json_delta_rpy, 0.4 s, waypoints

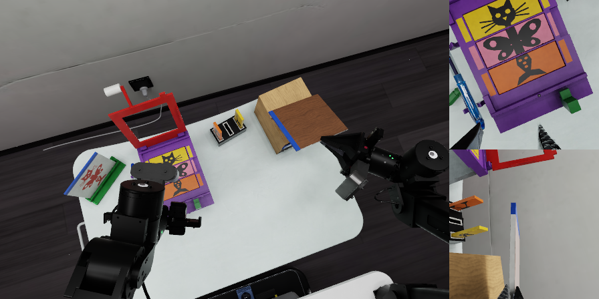R 379 -272 204, 70 70 -10, 29 -16 94, 3. L 363 103 207, 31 -14 -94, -42 -91 0, 41. Camera 303 -3 807, 21 -9 -97, -34 -94 1

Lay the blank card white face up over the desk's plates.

{"right": {"position": {"x": 13.6, "y": 38.6, "z": 70.6}, "rotation": {"roll": 38.2, "pitch": 33.0, "yaw": 9.3}, "grip": 0.00}, "left": {"position": {"x": 0.0, "y": 0.0, "z": 0.1}}}
